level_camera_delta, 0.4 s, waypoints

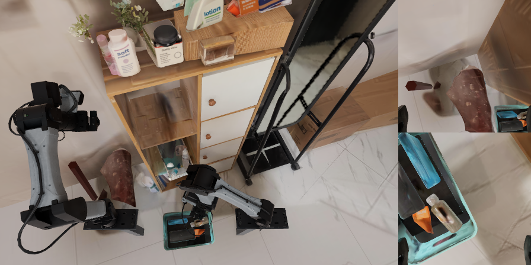R 1 1249 242, -25 96 9, 33 -1 94, 97. L -404 685 416, -2 88 48, 100 0 3, 98. Camera 1548, 1 88 48, 100 -1 0

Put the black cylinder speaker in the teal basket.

done
